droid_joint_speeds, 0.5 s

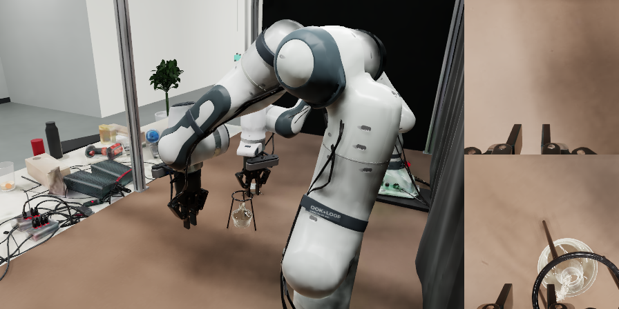R joints 25 37 33 -96 -23 125 -76, 403 10 132, -1 0 -100, 63 78 -1, 32. L joints -1 -10 -18 -144 -3 135 -3, 426 383 196, 0 0 -100, -23 -97 0, 21. Camera -123 1115 757, 45 -82 -36, -87 -49 0

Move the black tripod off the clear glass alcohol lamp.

[-0.02, 0.00, 0.02, -0.01, -0.04, 0.00, 0.02, 1.00, 0.00, 0.00, 0.00, 0.00, 0.00, 0.00, 0.00, 0.77]
